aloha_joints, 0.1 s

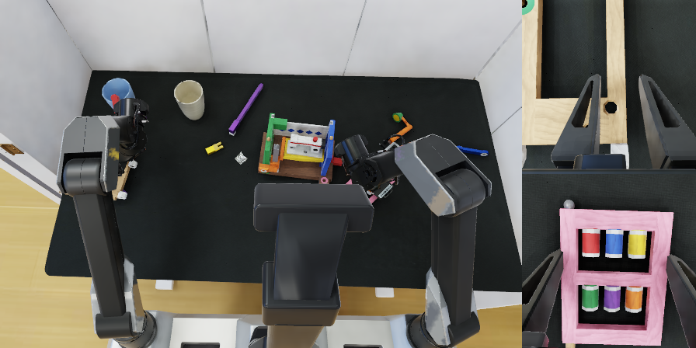R joints 25 121 -58 6 -35 68, 361 -251 17, 34 -37 -86, -73 -68 0, 83. L joints 4 124 -76 21 35 -74, 399 454 50, 10 59 -80, 99 -16 1, 33. Camera -30 40 968, 39 1 -92, 1 -100 -1
[0.071, 2.173, -1.335, 0.362, 0.607, -1.284, 0.35, 0.443, 2.107, -1.011, 0.110, -0.606, 1.194, 0.88]

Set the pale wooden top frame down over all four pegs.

[0.093, 2.195, -1.317, 0.318, 0.594, -1.259, 0.36, 0.443, 2.107, -1.011, 0.110, -0.606, 1.194, 0.45]
